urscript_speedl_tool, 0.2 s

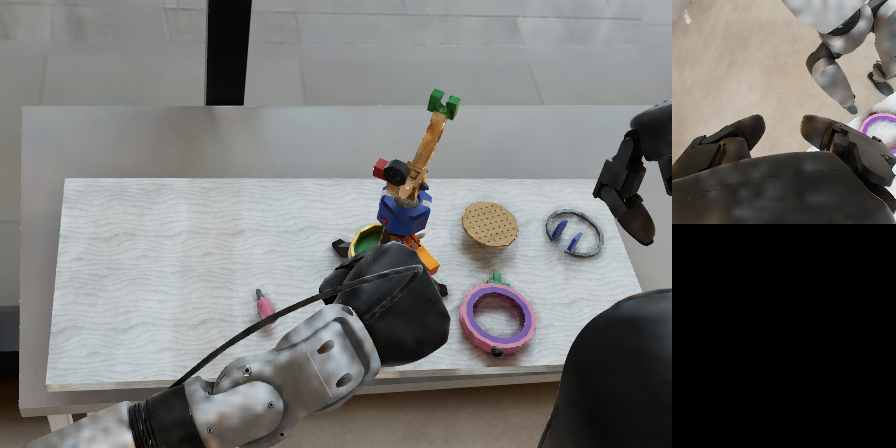R 344 514 424, 9 71 -69, -80 47 38, 31, tips -21 79 124, -19 117 116, -53 60 56. L 107 622 381, -19 87 45, 91 -1 41, 28, tips 3 64 128, 2 100 131, 42 40 58. Camera 780, 11 78 62, 99 -14 0

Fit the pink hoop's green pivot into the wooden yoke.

speedl(in_tool([0.000, 0.000, 0.000, 0.00, 0.00, 0.00]), a=5) # right
rq_move(179) # right
set_thumb([0.000, 0.000, 0.000]) # right
set_index([0.000, 0.000, 0.000]) # right
set_middle([0.000, 0.000, 0.000]) # right
speedl(in_tool([-0.052, 0.124, -0.075, -0.05, 0.05, 0.03]), a=5) # left
rq_move(162) # left
set_thumb([0.000, 0.000, 0.000]) # left
set_index([0.000, 0.000, 0.000]) # left
set_middle([0.000, 0.000, 0.000]) # left
